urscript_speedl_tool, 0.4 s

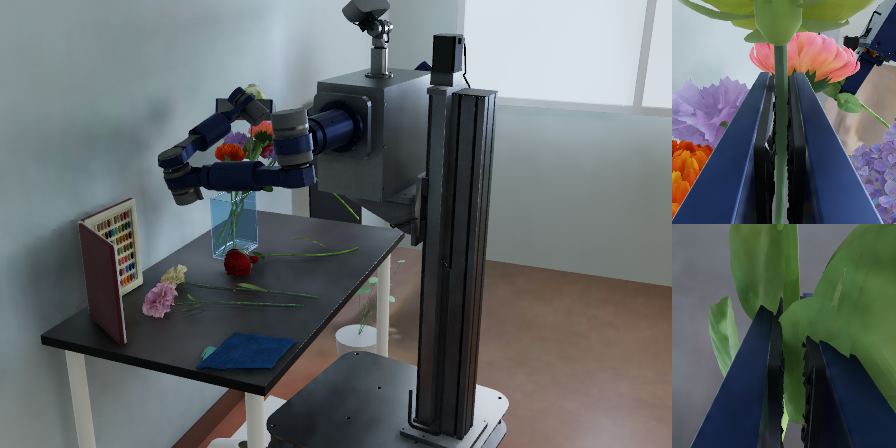R -129 677 2395, -46 82 -34, 18 47 87, 4. L -244 453 2139, 2 38 92, 100 1 -3, 3. Base. Camera 844, 0 34 94, 100 0 0

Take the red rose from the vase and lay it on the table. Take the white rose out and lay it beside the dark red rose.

speedl(in_tool([-0.019, -0.007, 0.054, -0.15, -0.24, 0.09]), a=5) # right
rq_move(253) # right
speedl(in_tool([0.048, -0.006, -0.017, 0.01, 0.01, 0.00]), a=5) # left
rq_move(252) # left
set_base([0.000, 0.000, 0.000])
